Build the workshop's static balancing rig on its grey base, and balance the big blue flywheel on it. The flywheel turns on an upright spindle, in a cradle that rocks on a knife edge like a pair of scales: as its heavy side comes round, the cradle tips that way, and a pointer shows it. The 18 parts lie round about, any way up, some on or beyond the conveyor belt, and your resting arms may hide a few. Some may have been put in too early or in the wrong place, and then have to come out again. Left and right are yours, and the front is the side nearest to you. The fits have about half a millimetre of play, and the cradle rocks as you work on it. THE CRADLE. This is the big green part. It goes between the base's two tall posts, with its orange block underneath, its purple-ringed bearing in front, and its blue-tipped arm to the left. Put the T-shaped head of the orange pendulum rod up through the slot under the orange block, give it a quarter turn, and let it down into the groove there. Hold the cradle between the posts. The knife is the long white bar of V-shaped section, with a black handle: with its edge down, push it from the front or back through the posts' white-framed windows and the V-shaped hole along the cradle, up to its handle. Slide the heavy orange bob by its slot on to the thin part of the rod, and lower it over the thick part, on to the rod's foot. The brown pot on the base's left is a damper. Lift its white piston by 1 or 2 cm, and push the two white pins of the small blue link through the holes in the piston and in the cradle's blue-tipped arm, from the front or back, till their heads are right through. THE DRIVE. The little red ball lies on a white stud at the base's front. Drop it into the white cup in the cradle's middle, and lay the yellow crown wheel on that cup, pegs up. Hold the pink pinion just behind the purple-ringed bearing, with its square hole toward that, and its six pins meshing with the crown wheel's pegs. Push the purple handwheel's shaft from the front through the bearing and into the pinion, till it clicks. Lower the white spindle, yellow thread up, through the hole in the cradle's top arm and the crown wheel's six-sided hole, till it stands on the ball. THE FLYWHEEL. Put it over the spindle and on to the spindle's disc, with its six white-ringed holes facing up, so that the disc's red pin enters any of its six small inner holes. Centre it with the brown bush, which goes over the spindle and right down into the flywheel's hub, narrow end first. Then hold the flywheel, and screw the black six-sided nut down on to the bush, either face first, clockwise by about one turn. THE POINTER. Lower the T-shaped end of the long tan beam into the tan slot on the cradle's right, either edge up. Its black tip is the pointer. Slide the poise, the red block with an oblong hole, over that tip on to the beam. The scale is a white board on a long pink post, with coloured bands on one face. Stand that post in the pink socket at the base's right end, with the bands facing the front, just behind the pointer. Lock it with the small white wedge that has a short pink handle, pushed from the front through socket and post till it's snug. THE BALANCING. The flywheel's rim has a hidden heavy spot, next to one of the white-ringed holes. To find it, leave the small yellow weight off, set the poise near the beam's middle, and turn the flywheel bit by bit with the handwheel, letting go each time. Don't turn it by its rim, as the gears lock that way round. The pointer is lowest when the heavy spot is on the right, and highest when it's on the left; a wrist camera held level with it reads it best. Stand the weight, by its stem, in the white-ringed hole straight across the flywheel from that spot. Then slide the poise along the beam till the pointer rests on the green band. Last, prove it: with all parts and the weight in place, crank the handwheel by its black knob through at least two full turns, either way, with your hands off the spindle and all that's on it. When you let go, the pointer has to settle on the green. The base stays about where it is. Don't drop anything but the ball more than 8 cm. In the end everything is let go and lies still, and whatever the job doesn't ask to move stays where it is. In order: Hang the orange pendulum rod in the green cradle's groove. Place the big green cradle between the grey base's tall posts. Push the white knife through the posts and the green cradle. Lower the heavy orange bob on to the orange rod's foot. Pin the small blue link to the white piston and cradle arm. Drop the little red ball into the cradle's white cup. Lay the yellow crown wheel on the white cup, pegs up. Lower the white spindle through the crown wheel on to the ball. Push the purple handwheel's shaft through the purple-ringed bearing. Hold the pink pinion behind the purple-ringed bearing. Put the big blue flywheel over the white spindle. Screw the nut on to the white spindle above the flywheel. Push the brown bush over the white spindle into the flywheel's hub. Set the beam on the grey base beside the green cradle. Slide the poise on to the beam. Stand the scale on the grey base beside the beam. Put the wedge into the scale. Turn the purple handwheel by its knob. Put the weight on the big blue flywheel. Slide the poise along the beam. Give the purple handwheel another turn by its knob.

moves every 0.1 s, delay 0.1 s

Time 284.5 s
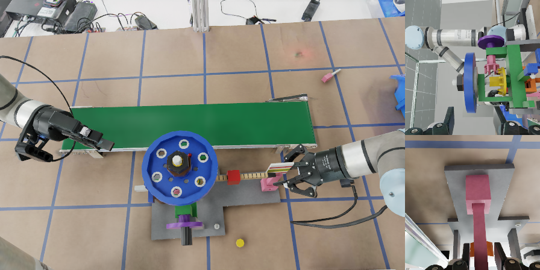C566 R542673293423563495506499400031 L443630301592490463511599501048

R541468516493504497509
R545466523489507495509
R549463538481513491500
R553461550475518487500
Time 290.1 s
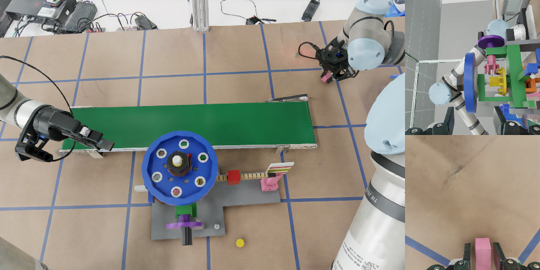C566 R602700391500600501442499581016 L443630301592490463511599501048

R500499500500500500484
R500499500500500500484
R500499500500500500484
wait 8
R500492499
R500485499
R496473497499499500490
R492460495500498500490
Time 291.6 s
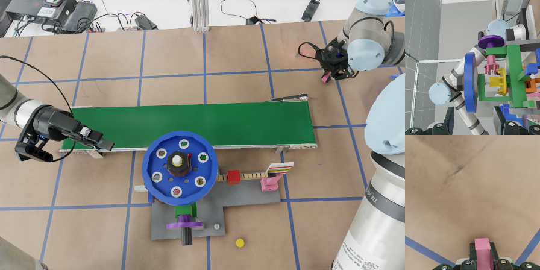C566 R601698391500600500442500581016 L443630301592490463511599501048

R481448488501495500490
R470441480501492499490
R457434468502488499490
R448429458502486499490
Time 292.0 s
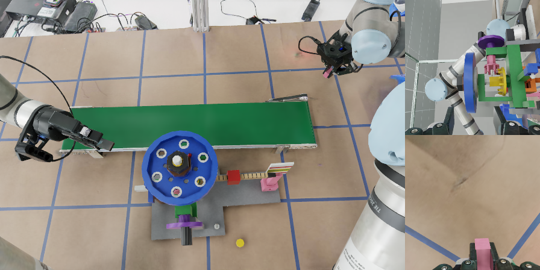C566 R595686386500600501437499578016 L443630301592490463511599501048

R443426449502484499490
R440426442503483498490
R440428436503482498490
R441430431503482498490
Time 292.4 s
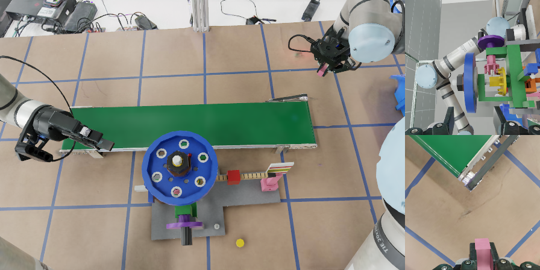C566 R583671375501600503428498570016 L443630301592490463511599501048

R442434425503481498490
R444437421503481499490
R446442416503481499490
R448446413503481499490
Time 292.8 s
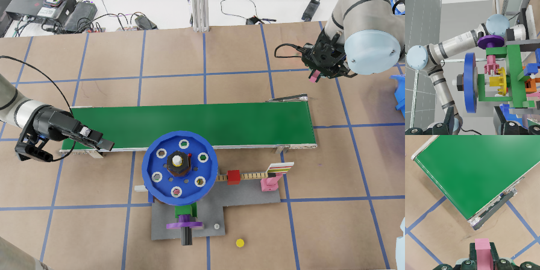C566 R568654355501600506417498556016 L443630301592490463511599501048

R451451408503481498490
R453456405503480498490
R457462401503480498490
R460466398503480498490
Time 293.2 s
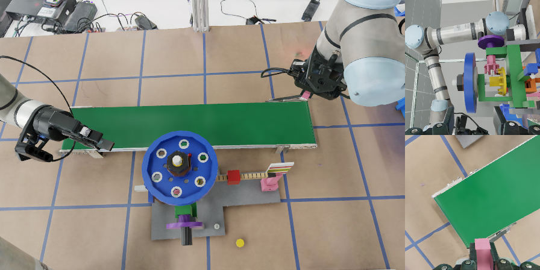C566 R557644336501600509410497544016 L443630301592490463511599501048

R464473395503479498490
R467478393503479498490
R471486391504478498490
R474492389504478498490
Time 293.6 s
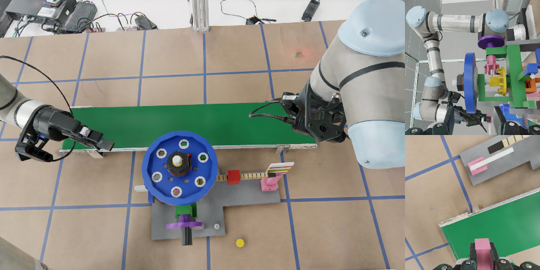C566 R549638311501599511404498527016 L443630301592490463511599501048

R479500389504478498490
R483506389504478498490
R488515399503479498490
R492521409503481498490
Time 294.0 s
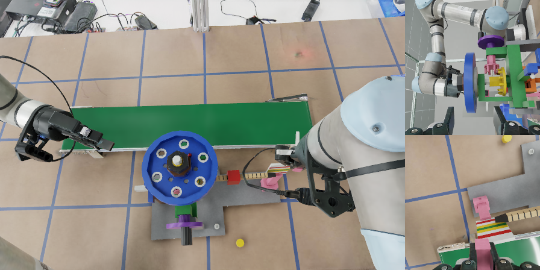C566 R544638284500599515400498509016 L443630301592490463511599501048

R495530428503484499490
R497536445502487499490
R498548464502491499490
R498558479501494500490
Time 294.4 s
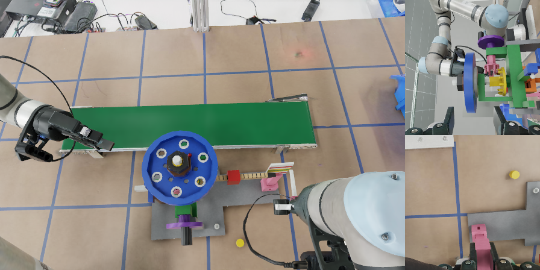C566 R542645267499599517400499496016 L443630301592490463511599501048

R499574491501496500490
R499587499
R499593503
R500594505
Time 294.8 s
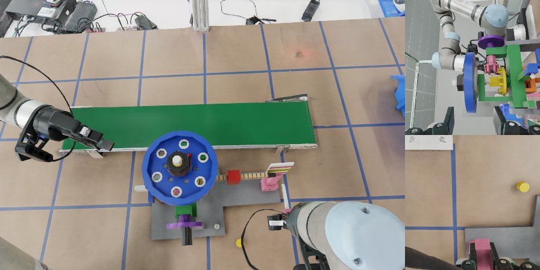C566 R542664266498598517400499493016 L443630301592490463511599501048

R501582504
R501571503
R501558503
R501549505
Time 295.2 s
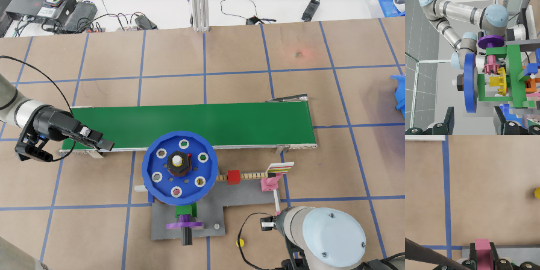C566 R542685267498598517400499493016 L443630301592490463511599501048

R500539506
R500532507
R500521505
R500513504
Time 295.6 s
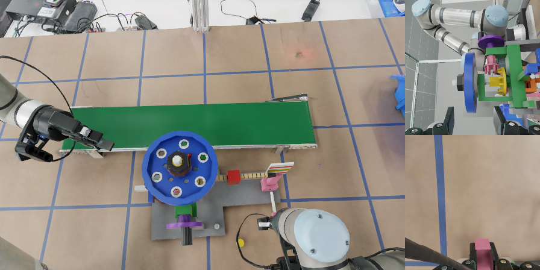C566 R542693268498598517400499493016 L443630301592490463511599501048

R500507502
R500503502
hold
hold
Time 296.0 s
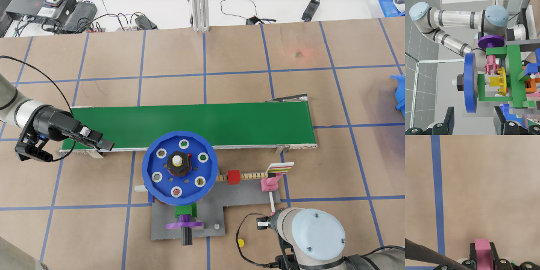C566 R542695269498598517400499493016 L443630301592490463511599501048

hold
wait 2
R500498502
R500498502
R500498503
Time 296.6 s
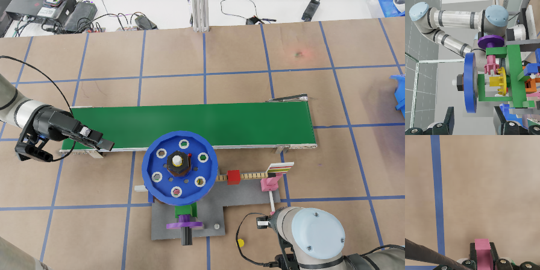C566 R542695269498598517400499493016 L443630301592490463511599501048

R500499503
R501499503
R501500503
R501500503
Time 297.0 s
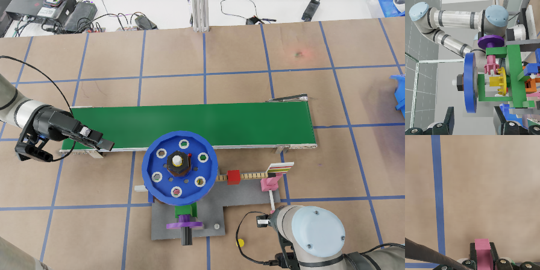C566 R542694270498598518400499493016 L443630301592490463511599501048

R500500503
R499500503
R499500503
R499500502
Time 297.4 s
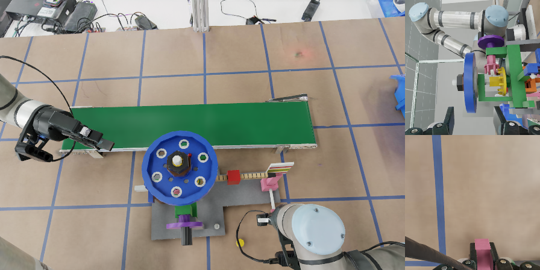C566 R542694271498598517400499493016 L443630301592490463511599501048

R499500503
R499500503
R500500503
R500500503
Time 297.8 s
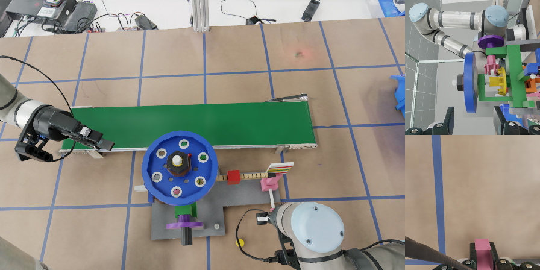C566 R542694271498598517400499493016 L443630301592490463511599501048

R500500502
hold
hold
hold
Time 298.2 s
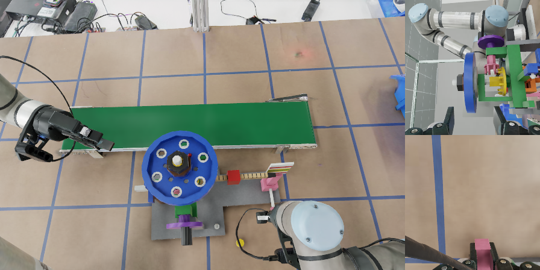C566 R542694272498598517400499493016 L443630301592490463511599501048

hold
R499500501
R499500502
R499500502
R499500503
R500500503
R500500503
R500500503
